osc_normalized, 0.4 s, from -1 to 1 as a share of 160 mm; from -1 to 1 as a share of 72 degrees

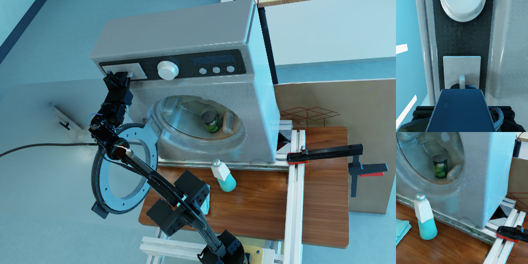R 300 236 432, 100 3 0, 0 0 -100, 7. Camera -197 -253 927, 52 39 -76, 23 -92 -31

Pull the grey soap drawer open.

[-0.191, -0.012, 0.010, 0.005, -0.002, 0.000, 1.00]
